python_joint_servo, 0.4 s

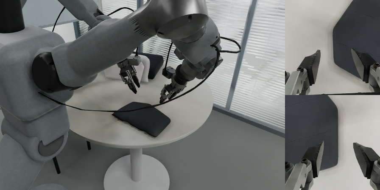R joints -78 -35 22 106 67 -3 -51, 387 -296 98, 11 45 -89, 97 -24 0, 48. L joints 111 83 -81 -110 -135 24 -8, 385 -143 97, 17 -39 -91, -92 -40 0, 47. Camera -289 -696 635, 66 51 -55, 61 -79 0
right.servo_j([-1.368, -0.605, 0.378, 1.854, 1.167, -0.047, -0.886])
right.gripper.move(0.048)
left.servo_j([1.943, 1.454, -1.412, -1.922, -2.348, 0.422, -0.138])
left.gripper.move(0.047)

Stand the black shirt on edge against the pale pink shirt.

right.servo_j([-1.505, -0.560, 0.412, 1.844, 1.114, -0.014, -0.786])
right.gripper.move(0.046)
left.servo_j([2.091, 1.453, -1.405, -1.905, -2.253, 0.382, -0.204])
left.gripper.move(0.046)
